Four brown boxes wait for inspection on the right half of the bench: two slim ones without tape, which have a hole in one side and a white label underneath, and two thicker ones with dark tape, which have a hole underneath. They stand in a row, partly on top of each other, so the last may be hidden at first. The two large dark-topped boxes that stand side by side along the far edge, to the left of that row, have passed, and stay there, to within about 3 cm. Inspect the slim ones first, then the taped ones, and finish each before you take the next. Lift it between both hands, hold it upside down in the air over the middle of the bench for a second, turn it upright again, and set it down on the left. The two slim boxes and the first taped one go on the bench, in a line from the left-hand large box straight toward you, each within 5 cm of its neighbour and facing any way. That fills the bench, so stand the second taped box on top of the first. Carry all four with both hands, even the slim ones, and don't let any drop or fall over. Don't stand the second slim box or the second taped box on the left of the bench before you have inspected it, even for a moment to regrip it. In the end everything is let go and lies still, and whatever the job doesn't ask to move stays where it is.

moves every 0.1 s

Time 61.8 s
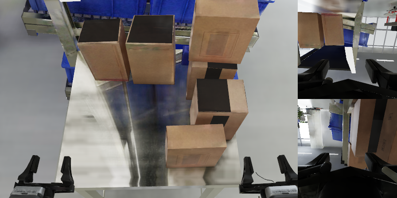C560 R570680303497503600400504497076 L425680305505502600400504504076

R500502502496500498500 L502502502495501495500
R500505503491500497500 L504504503491502490500
R500506506487500494500 L507504505486502485500
R500501507486500492500 L509499505484502482500
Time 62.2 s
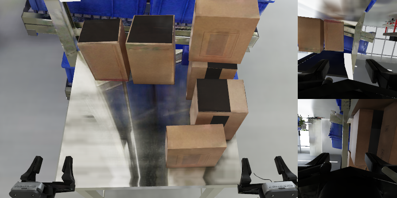C560 R570686304498517599400506496076 L426683306506514599401513504076

R500493509486498489467 L512497506483503482484
R499490511486497487467 L515498507482503482484
R499492513485496486460 L518498508481504483477
R499493514484495485464 L520498508480505484484
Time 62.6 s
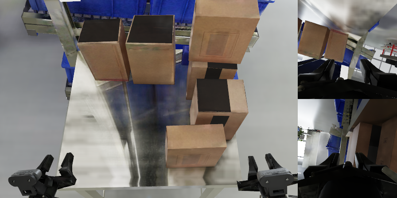C560 R570689307498537593402517491025 L430684308513534593405532501049

R498494515484494485477 L522498508480505485493
R497494516484492486493 L524498508480506485500
R497495516484492487500 L527498508480507484500
R497495515484491489500 L529498507480507484500
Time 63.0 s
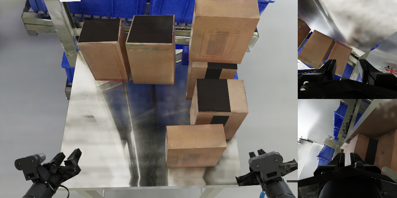C560 R570691310498555583406527479010 L436685310522550584410544497046

R498496514485493495500 L532498506480508485500
R499496513486495499500 L534498505480509484500
R499496512487497504500 L538499503480509483500
R498495510488498508500 L542498501480510483500
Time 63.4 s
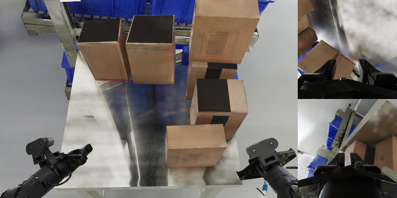C560 R570694313494572570408524468010 L445686312537564567418557491046

R496495509489498512500 L545497499479509483500
R493494508491498515500 L547497497478508482500
R490493507493498519500 L548497495477506482500
R487491507495498522500 L549496493477506482500
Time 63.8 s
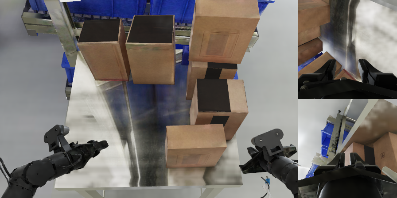C560 R570695315486577562406509468010 L456687314549571551425564483046

R483489506497497526500 L550495492477505483500
R479487506499496528500 L550495490476504483500
R474485505502495529500 L548494489476503484500
R471482505504494530500 L546492488477503484500
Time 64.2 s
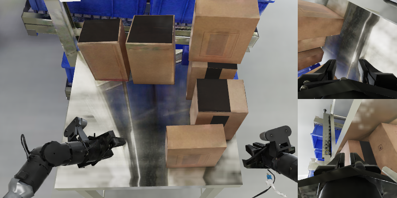C560 R569696317468574560406483470010 L470689315559574531435567465046

R473483503504493524500 L534490487484503488500
R472483501505492524500 L532490486485502489500
R472481500506493523500 L531490486486502490500
R472480500506493523500 L529490486486502490500
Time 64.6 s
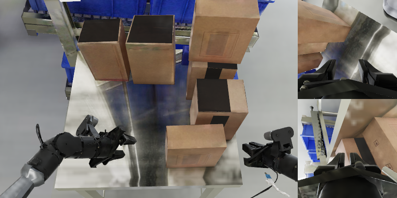C560 R567698318457567560410469470010 L478690316563574523439565455046

R472478501506493522500 L526489487487502491500
R472477501507492521500 L523489487489503492500
R473476501507492520500 L522488486490503492500
R474475501508492520500 L520487484491504492500
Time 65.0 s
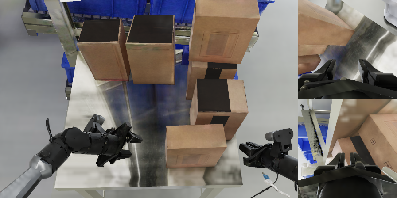C560 R565698318450562561413460470010 L482692317564574518442563448046

R475474500507493518500 L517486484492504493500
R475473501508493518500 L517486484492504493500
R474473501508493518500 L517487484492503493500
R474473501508492519500 L518487484491503493500
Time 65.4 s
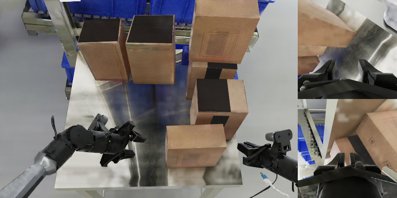C560 R563699319447558562416455470010 L484693317565575516443561445046

R475472501508492518500 L515486484493503493500
R477470500509492516500 L513484485494504493500
R478469500509493514500 L511483484496504493500
R479469500509493513500 L510483484496504493500
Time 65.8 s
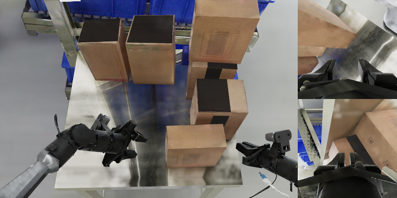C560 R563700319445556562417452470010 L485693317565575515444560443046

R479470499508493513500 L510483483496505494500
R479470499508493513500 L510483483496505494500
R480472498507492512500 L508485485497504495500
R482476497506492510500 L505489488498503496500
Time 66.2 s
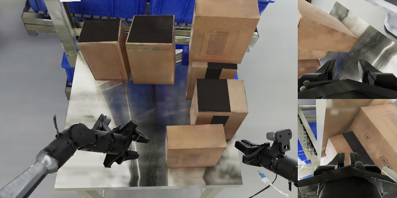C560 R561697320442551563420449468010 L487690315568572512445561443046

R484480496505493508500 L503493492498502498500
R487485496504494506500 L501497495
R490489497503495505500 L501499498
R492492497502496504500
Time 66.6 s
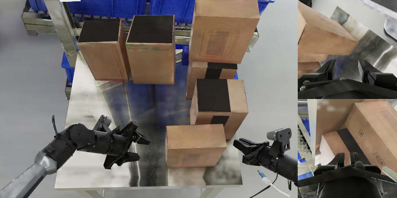C560 R559694320439548563423448464010 L488689314569571510446561442046

R493494497501497503500
R493494496501497504500
R493494496501497504500
R492494496501496504500
R492494496501496504500
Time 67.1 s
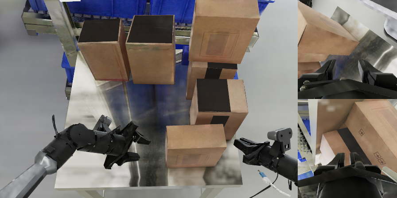C560 R560694320439547563422448464010 L488689314569571510446561442046

R491494496501496504500
R491494496501496504500
R492494496501496504500
R492494496501496504500
R484495496500496503500 L508502503501500500500
R477495496500496504500 L516503506
R473497496500496503500 L521504508502500500500
R475500497 L523505511
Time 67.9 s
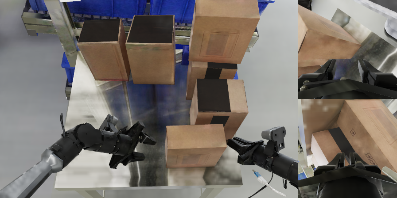C560 R553691319434544560427446459010 L493690314569572509444561444046

R481504498 L520504510502498501500
R487507501497504499500 L517503508502498501500
R493507502496505498500 L512502504
R496507502496505497500 L509502501501499500500
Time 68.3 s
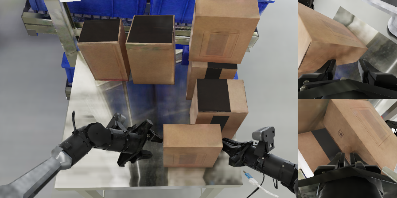C560 R545689318429540558431443455010 L497690316568572512445562444046

R496507500497504497500 L510502496500501500500
R493504497497502499500 L512501492499503499500
R493500495497500499500 L512494489499504498500
R492496493497498500500 L511487486499505497500
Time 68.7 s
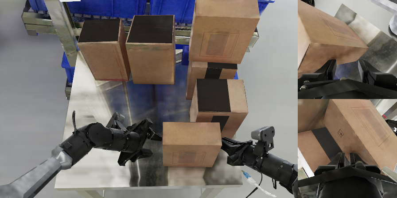C560 R545688318431541560429443457009 L497690317568572514446562442046

R489488489497497502500 L506480483500505496500
R485481487498496503500 L501474480500504495500
R479472486498495506500 L495467478500503494500
R475466486498494508500 L490464478500501494500
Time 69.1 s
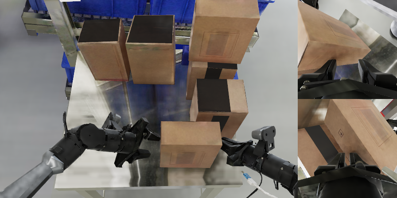C560 R543684317431541559430442458009 L496684315570570514449563442045

R471459488498493510500 L486461479500499493500
R469453491498493512500 L484459481499497492500
R468447497497494514500 L482456484499495491500
R468444502497495515500 L483454487500494490500
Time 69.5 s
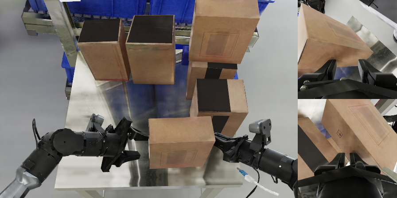C560 R535671315423535554439435455009 L489670310575564518457567440045

R469442508497496515500 L486449492500493488500
R471441514497497515500 L489446495500492486500
R474440520497498515500 L492445501500492486500
R476439525497499515500 L494446505500492486500
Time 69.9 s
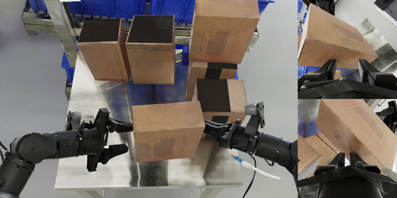C560 R525652317414524545454425452009 L480651310579554530474573437045

R479437529497501515500 L499449513499494486500
R482435532496502516500 L502453520498494486500
R486434535496503516500 L506454526499496486500
R488433536496504516500 L508454529500497486500
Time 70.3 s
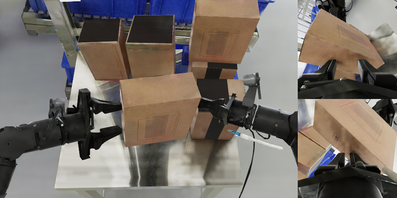C560 R520635326409515539466417455009 L478632315582541540490579439045

R491433537496505516500 L511457533500498486500
R493432536497505517500 L512458535500499486500
R495435537497507517500 L513459537500501486500
R496437537497508516500 L514460537501502485500
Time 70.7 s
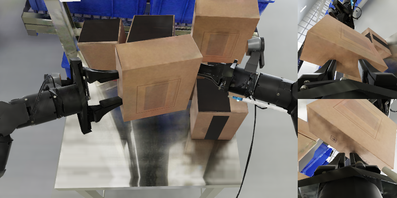C560 R519622338409508540475412460009 L479618324584531544501581441045

R498440537496510516500 L515463537502503485500
R498441536497511516500 L516464536503504484500
R499448531498511514500 L514468530503504485500
R498455525500511512500 L512472525503503486500
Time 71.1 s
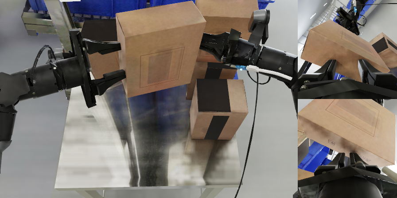C560 R520611351409502542484406470009 L481608336589519542509582443045

R497460518501510511500 L511476521503502487500
R497463513503510510500 L509478518503501488500
R496465508504510508500 L507481516503500489500
R496465507505510508500 L505482516503499489500
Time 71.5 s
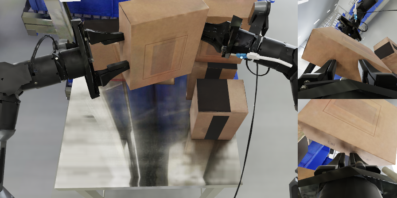C560 R521609356410500544488404475009 L483604338591514539511582444045

R496465506505510507500 L504482517503498489500
R496466506506510507500 L503482518503498488500
R496466506506510507500 L503481518503498488500
R496467506506510506500 L503479518503497488500
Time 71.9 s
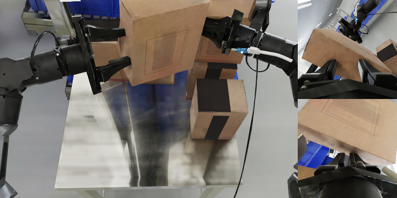C560 R521608358411499545490403476009 L484603340592510537513583445045

R496468505505510506500 L502479516503497488500
R495468502506509506500 L502481513503497489500
R495470500507509505500 L501482512503496490500
R494471499507509505500 L501483511502496491500
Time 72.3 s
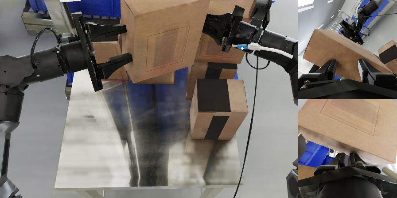C560 R521607359411498546491403478009 L484602341593508537514583446045

R494471498507509505500 L501484511502496491500
R494471498507509505500 L501484511502496491500
R494471498507509505500 L501484511502496491500
R494471498507509505500 L501484511502496491500
R494471498507509505500 L501485511502496491500
R494471498507509505500 L501485511501496491500
R494471498507509505500 L500485511501496491500
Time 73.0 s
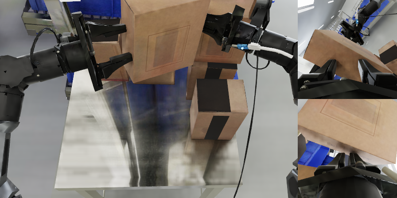C560 R522607360411498546491403478009 L484602341593507537515583446045

R494471498507509505500 L500485511501496491500
R494471498507509504500 L501485511501496491500
R494471498507509504500 L500485511501496491500
R500500500500500500500 L500500500500500500500
hold
R498494498 L500497502
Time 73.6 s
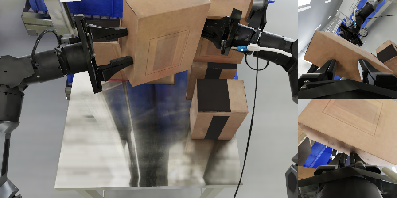C560 R521611360409501542490402481009 L485603340593510535511583446045

R499484497504504502500 L499493504500498496500
R500478496505506503500 L499491505501498495500
R500477496506506503500 L499490506501497495500
R501470497507509503500 L498487508501496493500
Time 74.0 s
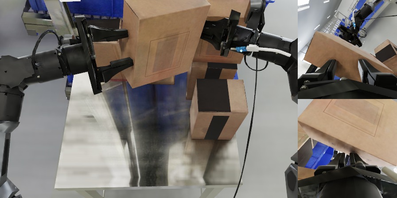C560 R521612360409502540490402482009 L485604340593511534510583445045

R502467498508511504500 L497484509502496492500
R502467501508512505500 L496484509502495492500
R501470504508512505500 L496485509502495492500
R501472507507512505500 L497486508502496492500
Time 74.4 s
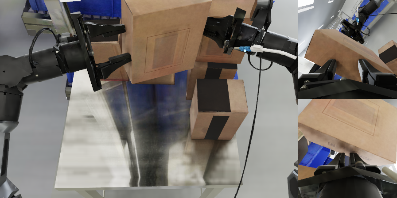C560 R522607358410500544489403478009 L484602341593507537515583446045

R500474508506512505500 L497487507502496493500
R500474509506512505500 L498488506501496493500
R500475509506512505500 L498489505501497494500
R500477508505511504500 L499491504501498495500
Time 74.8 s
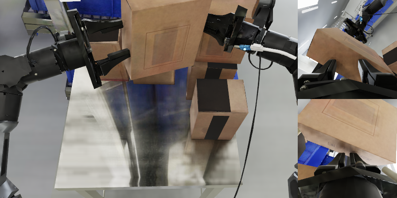C560 R522605358411498546490403477009 L483600342592504538518583447045

R500478507505510504500 L500492503501498495500
R500480507505509504500 L500493503501498496500
R500480507505509504500 L500494503501498496500
R500481507505509504500 L501494503500498496500
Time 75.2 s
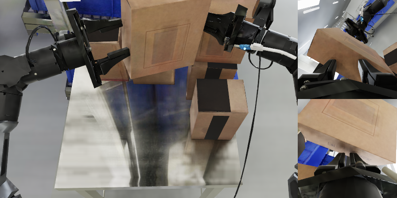C560 R522605358412498547490403477009 L483599343592502539520583448045

R500481507505509504500 L502495503500498497500
R500481507505509503500 L503495503
R499481506505509503500 L503496502
R499481506505508503500 L503496502
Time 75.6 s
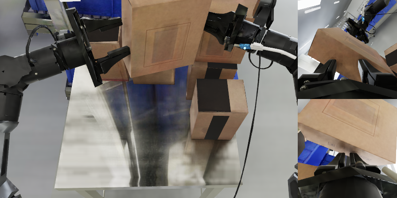C560 R522605358412498548490403477009 L483599343592502540521583448045

R499481505505508503500 L503496502
R499481505505508503500 L503497501
R499482505505508504500 L503497501
R499482505505508504500 L503497502
R499482505505508503500 L502497502
R498482505505508503500 L502497501
R498482505505508503500 L502497501
R499482505505508503500 L502497501
R499482505505508504500 L502497501
R498482505505508504500 L502497502
R498482505505508503500 L502497501
R499482505505508503500 L502497501
R497478506505508504500 L502497501
R496474507505508504500 L502497501
R496475507505508503500 L503497501
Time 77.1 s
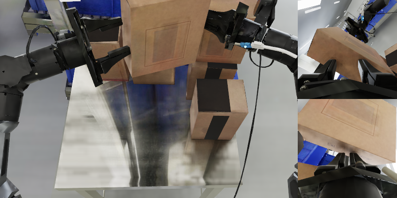C560 R522603358412498548489404476009 L483599343592501540521583448045

R495476508504508504500 L502497502
R495477510504508504500 L502497502
R494477511503507504500 L502497501
R495478510503507504500 L502497501
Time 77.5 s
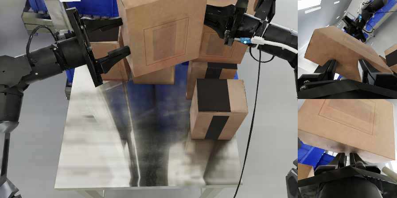C560 R522600359412497548489404475009 L483599343592501540521583448045

R496478510503508504500 L502497502
R496478510504508504500 L502497501
R496479509504508504500 L502497501
R497481508504507505500 L502498501
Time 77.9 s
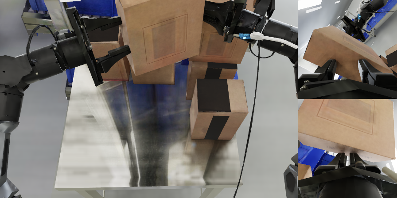C560 R521599360412498548488404476009 L483599343591501540522583448045

R497482507504507505500 L502498500
R497482507504507505500 L502498500
R497481507504507505500 L502498500
R497482507504507505500 L502498500
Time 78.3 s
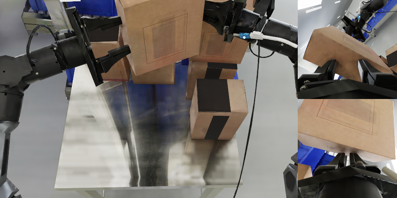C560 R521599360412499548488404476009 L483599343591501541522583448045

R498482507505508505500 L502498500
R498482507505508505500 L502498500
R498482507505508505500 L502498500
R498482507505508505500 L502498500
R498482507505508505500 L502498500
R498482507505508505500 L502498500
R498482507505508505500 L502498500
R498482507505508505500 L502498500
R498482506505508505500 L502498500518500507500
R498483505505508505500 L502498500536500515500
R499483504505508505500 L502498500551499522500
